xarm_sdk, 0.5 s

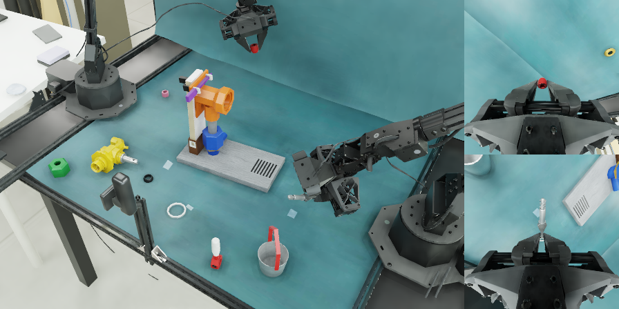R -33 -236 52, 1 41 -91, 59 73 34, 6. L 281 121 167, 23 -13 -96, -62 75 -25, 22. Camera -682 -439 796, 61 40 -69, 55 -84 0
right.set_servo_cartesian([-33.0, -236.1, 52.0, 159.7, -13.9, 146.3])
right.set_gripper_position(69)
left.set_servo_cartesian([281.1, 120.9, 166.9, -165.7, 5.4, -138.9])
left.set_gripper_position(271)

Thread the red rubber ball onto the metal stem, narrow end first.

right.set_servo_cartesian([0.0, -191.8, 59.9, 158.1, -22.4, 132.9])
right.set_gripper_position(0)
left.set_servo_cartesian([268.8, 136.3, 206.2, -163.5, -3.3, -117.3])
left.set_gripper_position(0)
